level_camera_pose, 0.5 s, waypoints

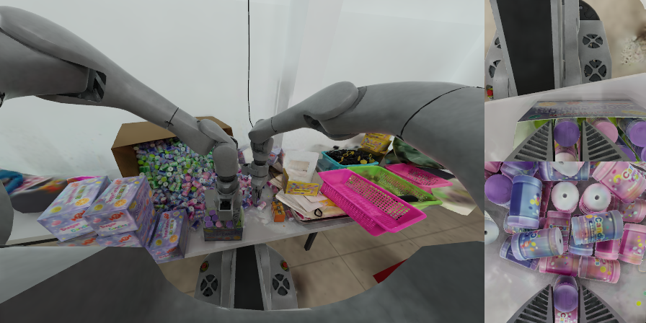R 82 558 540, 0 100 0, 56 0 83, 28. L -50 504 354, -1 100 1, -100 -1 -1, 31. Base. Camera 603, 0 50 86, 100 0 0
R521640385500600500556500583028 L487626338499600501400499499031 B500500500

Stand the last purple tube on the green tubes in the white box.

R520629384500600500555500583024 L486619339499600501400499497032
